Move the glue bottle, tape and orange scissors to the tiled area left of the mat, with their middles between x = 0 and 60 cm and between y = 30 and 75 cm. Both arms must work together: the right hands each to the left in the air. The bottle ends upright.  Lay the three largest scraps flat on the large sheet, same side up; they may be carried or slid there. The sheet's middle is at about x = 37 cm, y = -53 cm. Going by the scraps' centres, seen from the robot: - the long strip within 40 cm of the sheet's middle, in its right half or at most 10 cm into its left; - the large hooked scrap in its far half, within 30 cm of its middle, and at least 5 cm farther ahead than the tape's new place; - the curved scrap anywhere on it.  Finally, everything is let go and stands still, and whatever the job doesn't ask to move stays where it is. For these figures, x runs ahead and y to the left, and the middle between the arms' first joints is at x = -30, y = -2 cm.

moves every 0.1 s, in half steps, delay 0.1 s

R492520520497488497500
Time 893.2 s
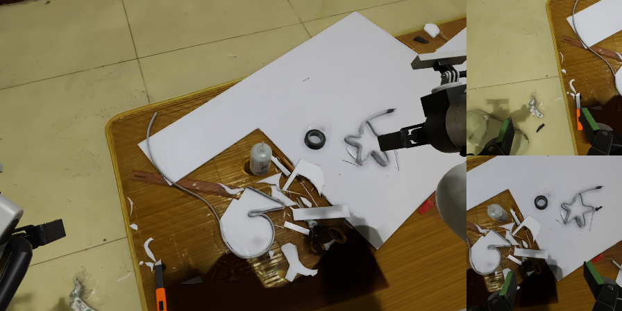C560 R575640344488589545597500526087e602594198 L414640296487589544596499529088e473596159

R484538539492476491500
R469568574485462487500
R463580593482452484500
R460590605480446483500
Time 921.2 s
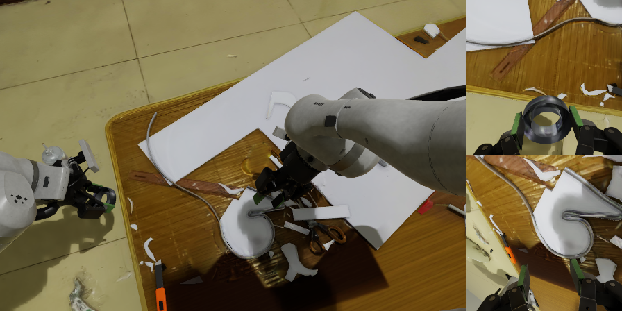C560 R517704335450582473584553508057e577569270 L415706339540590518558490419063e405584229

R560552435523498444500 L408576480477502554490
R562550435523498446500 L422590482482502547490
R554562445520498454500 L450588493489500528490
R544576457519498460500 L472570504495500515490
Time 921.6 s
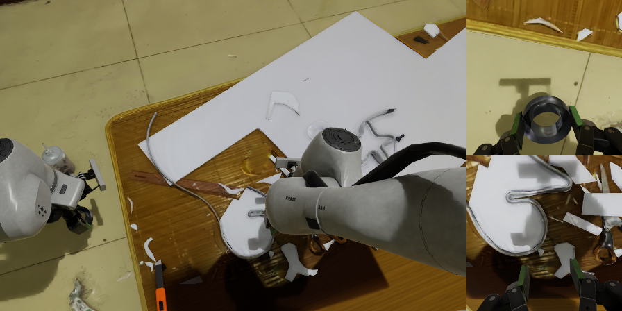C560 R529715321486598487598515514057e575568257 L397722333505600501559498419063e413582242

R526572477509498478500 L489542509
R509560492503498490500 L495526509e478520510
R501528504 L501506511e487510502
R498510499 L498500508
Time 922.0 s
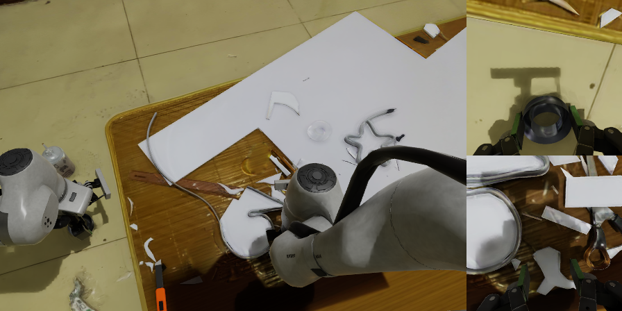C560 R534727317501600493599500514057e572569265 L395732333501600500559499419063e408587248

R499498498 L500494508
R501500496 L502496507
R501502496 L503496505
L500496506
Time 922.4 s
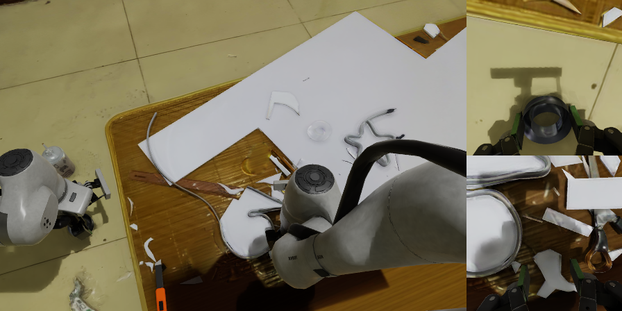C560 R534728317501600494599500514057e572569267 L395732333501600500559499419063e407588248

L501496504
hold
hold
hold
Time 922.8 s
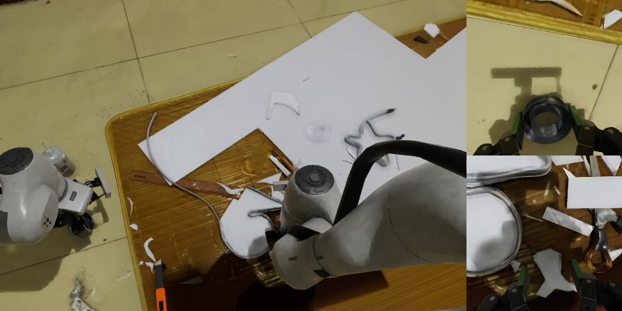C560 R534728317501600494599499515057e572569268 L395731334500600500559500419063e407588248

hold
R498506501498502501495
R497510503498504501495
R496514505498504501500
R500514506
R499514502
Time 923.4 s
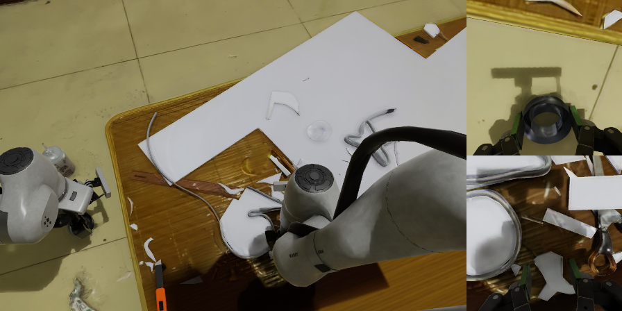C560 R534730317501600492599500513052e573570272 L395731334500600500559500419063e407588248

R499512502
R499508502
R499504504
R499504502
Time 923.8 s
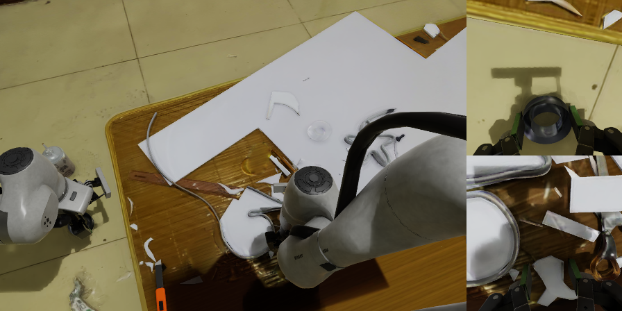C560 R534732317501600492599500513052e573571276 L395731333500600500559500419063e408588248

R499504502
R499504502
R498504501
R498504501
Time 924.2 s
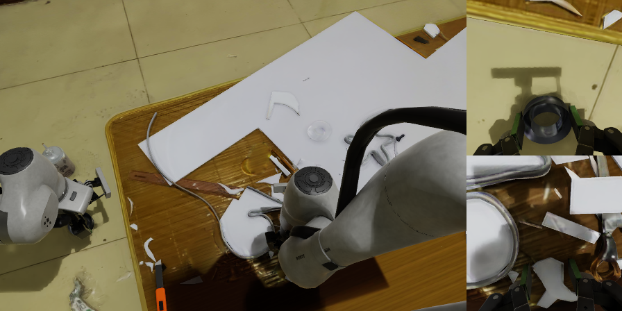C560 R534733317501600492599500513052e573571277 L395731333500600500559500419063e408588248

R498504501
R499504502
R499506502
R500500500
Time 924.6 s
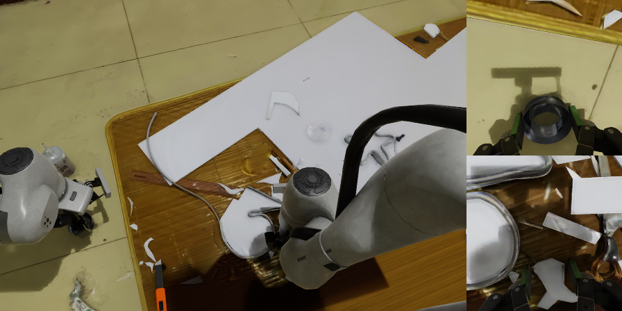C560 R534733317501600492599500513052e573571278 L395731333500600500559500419063e408588248

R500500500
R500498500
R501496498
hold
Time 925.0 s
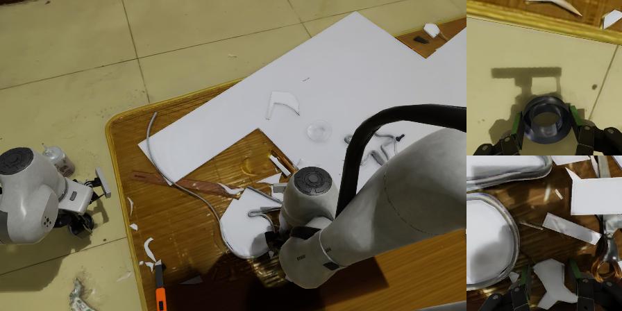C560 R534733317501600492599501513052e573571278 L395731334500600500559500419063e408588248

R502496501
R502496501
R502496501501498498460
R500496500501498498460
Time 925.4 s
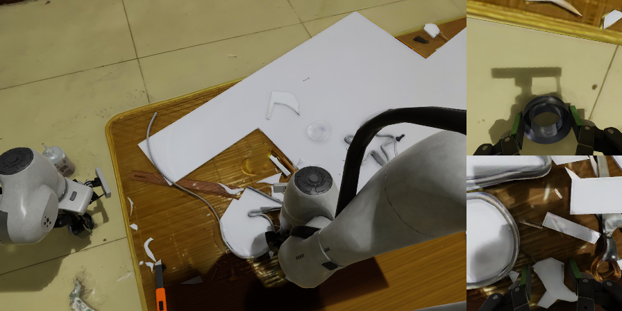C560 R534733317501600492599500513051e573571277 L395731334500600500559500419063e408588248

R500498500500500500460
R500500500500500500460
R501504496500500500469
R501504496500500500478
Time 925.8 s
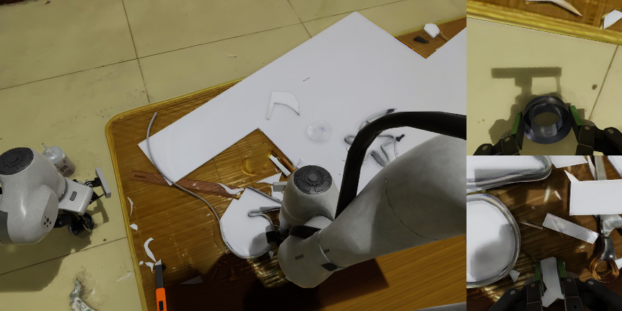C560 R534732318501600493599500513018e573571276 L395731334500600500559500419063e408588248

R502504494498500499487
R501504496
R501504496
R501504498
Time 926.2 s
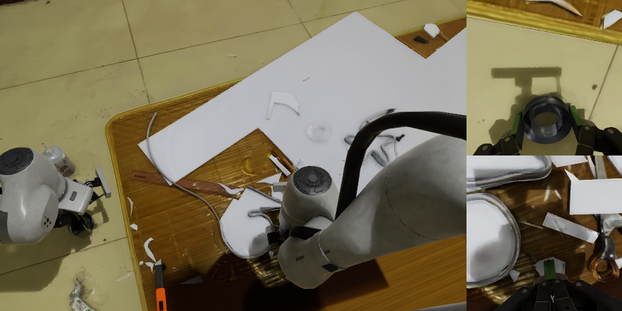C560 R534732317501600493599500513001e573571276 L395731334500600500559500419063e408588248

R501504498
R501502498500500500540
R501502498500500500540
R501486498500500500540
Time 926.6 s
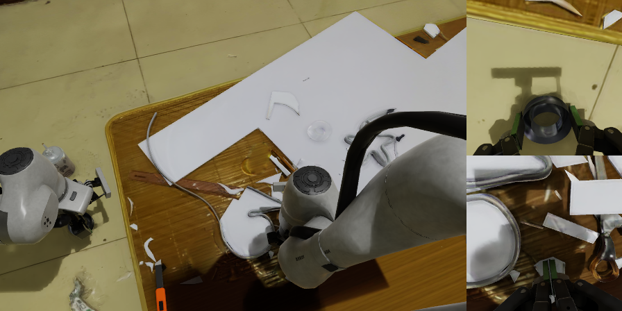C560 R534732318501600493599500513007e573570275 L395731334500600500559500419063e408588248

R501468498498500499540
R500470500500500500537
R498486499500498500528
R499504498499498502520
